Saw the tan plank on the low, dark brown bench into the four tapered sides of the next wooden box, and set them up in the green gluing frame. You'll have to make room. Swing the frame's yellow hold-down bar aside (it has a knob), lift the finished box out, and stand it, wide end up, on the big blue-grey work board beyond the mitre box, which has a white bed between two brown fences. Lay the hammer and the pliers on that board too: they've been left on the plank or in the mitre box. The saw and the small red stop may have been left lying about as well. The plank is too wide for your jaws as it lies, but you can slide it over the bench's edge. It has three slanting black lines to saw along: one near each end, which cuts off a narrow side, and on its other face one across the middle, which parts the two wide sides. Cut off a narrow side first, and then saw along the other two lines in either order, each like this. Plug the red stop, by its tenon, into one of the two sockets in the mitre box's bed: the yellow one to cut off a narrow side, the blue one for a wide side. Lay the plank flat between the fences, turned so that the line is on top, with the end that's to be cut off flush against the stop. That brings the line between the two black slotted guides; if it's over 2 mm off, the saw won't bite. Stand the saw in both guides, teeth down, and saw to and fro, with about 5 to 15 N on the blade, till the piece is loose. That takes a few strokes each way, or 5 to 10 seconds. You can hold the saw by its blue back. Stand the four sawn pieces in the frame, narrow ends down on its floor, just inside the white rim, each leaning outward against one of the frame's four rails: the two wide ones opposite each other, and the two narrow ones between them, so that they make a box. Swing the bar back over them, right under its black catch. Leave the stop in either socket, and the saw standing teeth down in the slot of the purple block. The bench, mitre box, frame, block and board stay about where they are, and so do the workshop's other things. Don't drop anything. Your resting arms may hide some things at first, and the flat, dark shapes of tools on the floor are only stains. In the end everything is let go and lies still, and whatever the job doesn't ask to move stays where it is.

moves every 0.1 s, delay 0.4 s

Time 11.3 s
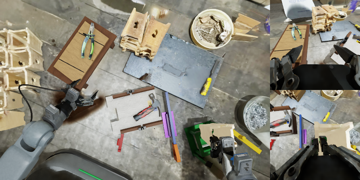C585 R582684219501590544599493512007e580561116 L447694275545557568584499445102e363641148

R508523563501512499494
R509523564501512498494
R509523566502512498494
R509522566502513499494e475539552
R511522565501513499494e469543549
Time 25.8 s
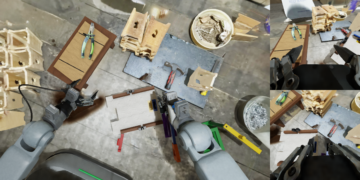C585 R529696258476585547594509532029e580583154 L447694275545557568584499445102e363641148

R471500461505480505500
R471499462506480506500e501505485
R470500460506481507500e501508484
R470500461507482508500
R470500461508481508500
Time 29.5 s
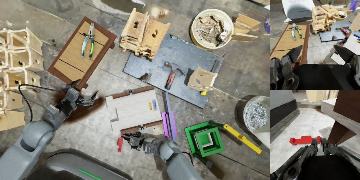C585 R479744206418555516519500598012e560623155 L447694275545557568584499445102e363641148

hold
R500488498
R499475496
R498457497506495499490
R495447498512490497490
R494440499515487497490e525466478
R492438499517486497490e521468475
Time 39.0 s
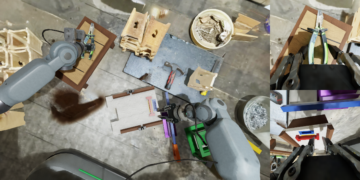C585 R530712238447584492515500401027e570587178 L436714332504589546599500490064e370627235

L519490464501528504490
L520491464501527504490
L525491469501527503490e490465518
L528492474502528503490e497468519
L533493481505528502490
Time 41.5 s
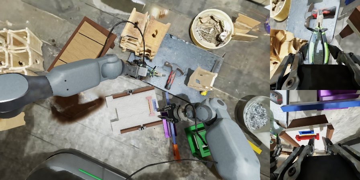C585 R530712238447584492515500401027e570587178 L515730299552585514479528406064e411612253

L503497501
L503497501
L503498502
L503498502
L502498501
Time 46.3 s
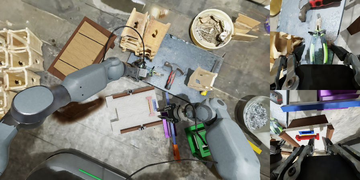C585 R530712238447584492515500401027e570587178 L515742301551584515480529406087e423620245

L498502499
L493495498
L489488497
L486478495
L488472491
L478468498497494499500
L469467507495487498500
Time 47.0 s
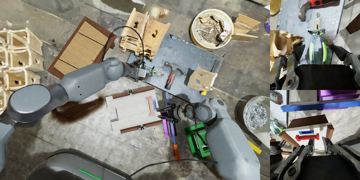C585 R530712238447584492515500401027e570587178 L513741301551585516480529406087e419618247

L461468517494482498492
L459470520494480499492e453493499
L459470522494479499494e457495496
L459471521493478498500
L460477525493478498500
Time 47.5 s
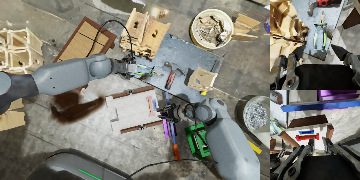C585 R530712238447584492515500401027e570587178 L499727304548586519494525403086e398610255

L462480529494479498500
L463487535495479498500
L463491541495479497500
L465498547496479497500
L464502552496478498500e514498506
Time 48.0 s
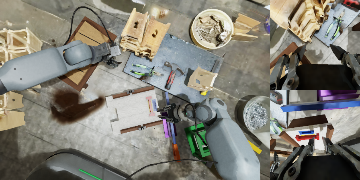C585 R530712238447584492515500401027e570587178 L477713318541587527532514406080e379606254

L467505552496478498500e523497508
L467503556497479499500
L472502545498483499500
L477502533498487499500
L487502517499493500500
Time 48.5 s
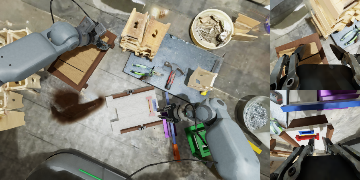C585 R530712238447584492515500401027e570587178 L462710340534588533565503424080e379606254

L494501506
hold
hold
hold
hold
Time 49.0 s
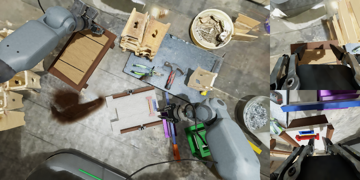C585 R530712238447584492515500401027e570587178 L452711356528588537580500440080e391606256

L499512499498500501500
L499523498496500502500
L497523500
L493517504
L488510499
L488506490499500502500
L488502482497500502500
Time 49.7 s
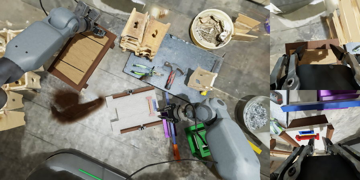C585 R530712238447584492515500401027e570587178 L454717355528590534579499439080e396608256

L491501478496501503500
L489503473495501503500e473493500
L486504470494501503500
L482505468494502505500
L483505469495501504500
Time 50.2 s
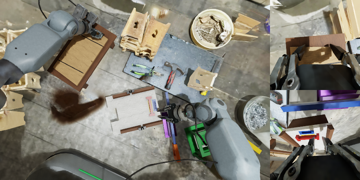C585 R530712238447584492515500401027e570587178 L448719352524591533580500440080e394608256

L484505469495501504500
L483505469494501504500e483479505
L489504480496501503500
L494502493
L498501498
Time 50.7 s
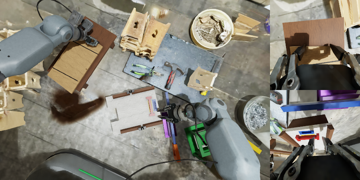C585 R530712238447584492515500401027e570587178 L441719340520595526580500441080e381605255

L498501498
L498501499
L498502499
L497502499
L497501499
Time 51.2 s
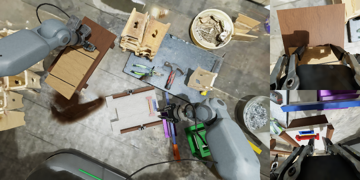C585 R530712238447584492515500401027e570586177 L438720334517596522580499440080e376600256

L497501499
L498501499
L498501499
L498501499
L498501499
R501500499497507499500 L498491500
R502500498493515498500 L499481501
R505499495487529496500 L492478489505492493500
R507498494483540494500 L484480475509483485500
R507497491481543494500 L474492453509477478460e418494456
R504496491481543495500 L480495445510476475460e429495451
R504496492483543496500 L479498440509477474467
R505497492484543497500 L477498441508478472486
R505499490484545499500 L474497443507479470495
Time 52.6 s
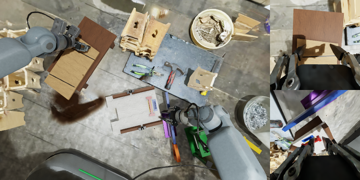C585 R533713236450587498473483405027e573585172 L432712332522592531588495452080e362595252

R504499490484545499500 L471498444506480469500
R505499489485545500500 L469499446505482468500
R503498491487544502500e505500476 L467501447505484468500
R505500489487545503500e505495480 L464501449504486467500e491527466
R508501489487547502500 L464501449504488466500e494535459
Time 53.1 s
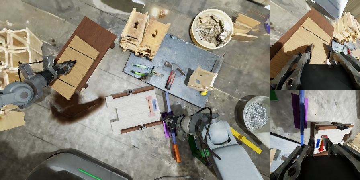C585 R538711233459591510411463474027e579585157 L418708305545563563585448491037e333593228

R508504489488548504500 L460501450504490465500
R505508488489546505500 L460502451504491465500
R506511489490546506500 L467518463503493474500
R506511490491547507500 L476534473502496482500e525555452
R507512489492547508500 L485536490502498492500e526546459
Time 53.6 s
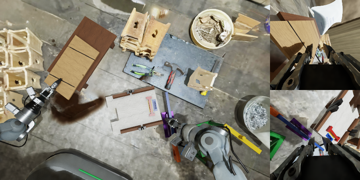C585 R542711229468592520428462558027e581586144 L404704280556523580536407502036e328604212

R506512489493546509500 L483535499501496500500
R506512490494546509500e496514477 L490518504501498502500
R506511490495546510500e495516477 L497506503
R505511490497546512500 L499499503e500503486
R507512490498546513500 Le500503482
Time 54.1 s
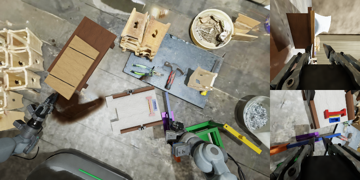C585 R546716225477593530506471595027e580589135 L394715265554500584498400501036e337626193

R507512490498545514509 L495499501
R507512490499545514509 L498500500
R506509492499534510507
R502507493499522507500 Le501503489
R501503498500510503500 Le501502489
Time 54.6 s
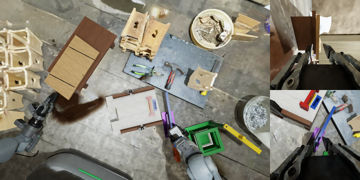C585 R549721221487591540582487556028e578594124 L392718266554500584500400500036e339630188

R499502499 L496500501
L498500501
hold
hold
hold
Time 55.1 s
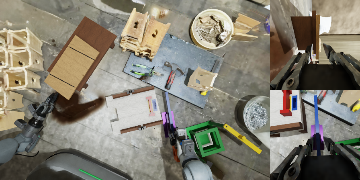C585 R552724218494590543599500515036e576598119 L393718266553500585499400500036e340631185

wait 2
L504500509
L508501519
L512499525
L513498525
L513498523e507506501
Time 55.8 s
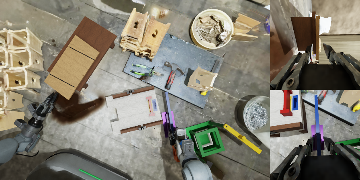C585 R551724218494590543599500515036e576598119 L392719266553500585500400500036e340631185

L514498523e508507500
L506497515501499500464
L501498506501500500464
L500499501500500500475
L500500501500500500489
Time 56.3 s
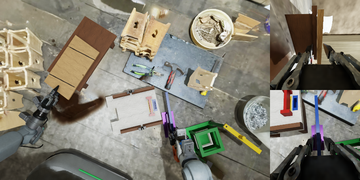C585 R551724218494590543599500515036e576598119 L399719276554501584500400501036e343633188

L500500501500500500489
L500500501500500500489
hold
L500489500
L500477500
L511468483501508500490
L524465468501515499490
L532471457500519498490
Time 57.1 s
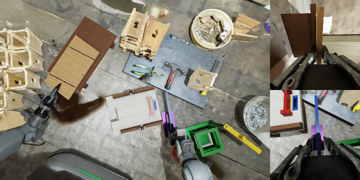C585 R551724218494590543599500515036e576598119 L400718279553500585500400500012e343633188

L534477453500519498490e485481497
L534486451500520498490e492490496
L532493452501520499490
L531495453501521499490
L533495452500521499490
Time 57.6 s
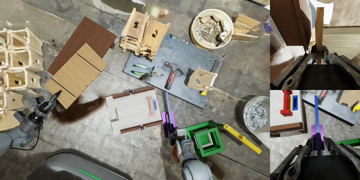C585 R551724218494590543599500515036e576598119 L408706265570501572501400501012e332622189

L532496454501521499490
L533497454501521498490e504506502
L523507469500514498490e510513497
L513515485500507498490
L505510495501503499490
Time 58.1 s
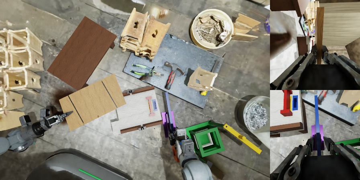C585 R551724218494590543599500515036e576598119 L424705239591502540502400501012e330620190

L501503500
L501497502
L501496502
L501496501
L501496501
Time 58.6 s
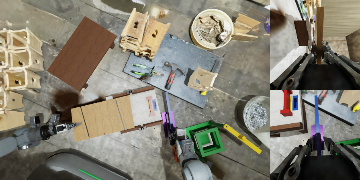C585 R551724218494590543599500515036e576598119 L432710226597501522501400500012e334625190

L502496501
L502496501
L502497501
L501497500
L501497500
L501498500
L501498500
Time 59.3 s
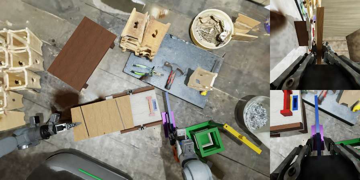C585 R551724218494590543599500515036e576598119 L432710227597500523500400500012e335625191

L501498500
L501498500
L501498500
L501498500
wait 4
L512503503
L523507506
L532509508500500498490
L533510508
L525513507
L516514505
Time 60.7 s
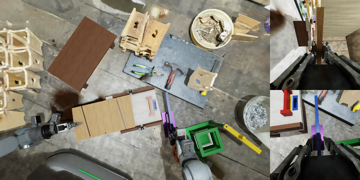C585 R551724218494590543599500515036e576598119 L435710227597500523500400500012e336626191

L510516504e517515496
L509515503e518515496
L508510505
L508507504
L509504503
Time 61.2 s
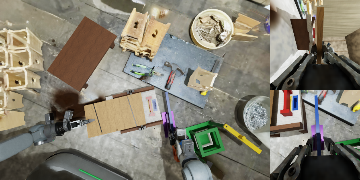C585 R551724218494590543599500515036e576598119 L448715230597498522498400500012e345634191

L510503503
L506502502499500499514
L502501501499500499512
L500501500500500500509
L499503499
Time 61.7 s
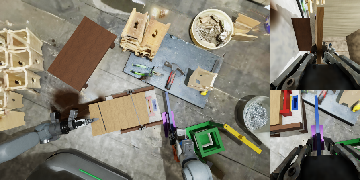C585 R551724218494590543599500515036e576598119 L453719231597498523498400500012e350638190

L499503499
L499503499
L498504499
L498504499
L498504499
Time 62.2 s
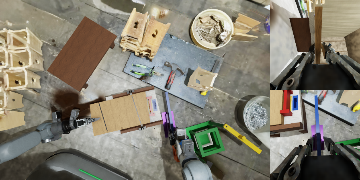C585 R551724218494590543599500515036e576598119 L454718232597496523496400500022e351639190

L498504499
L498504499
L499503499
L499502499
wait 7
R500508504
R499517508
R499522509
R501523508
R502514503500501500464
R502506499500501500464
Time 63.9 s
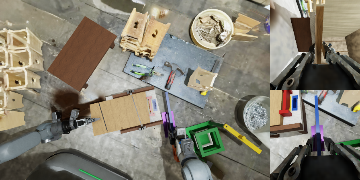C585 R551726220494590544599500515036e576600120 L454719232597497523497400500022e351639190

R502502497500500500475
R502501498499500500487
R501501498499500500487
R501501498499500500487
R501502498
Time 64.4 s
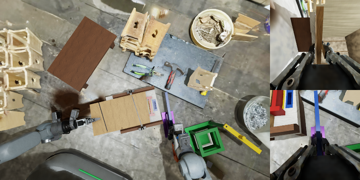C585 R550732223494589544599500515014e574605124 L454719232597497523497400500022e351639190

R501502498
R501501498
R501501498
R501502498
R501502498
R501501498
R501501498
R501502498
R501494498
R501487498
R500477499
R500469503
R490454506
R481441507501498500490
R466436510502496501490
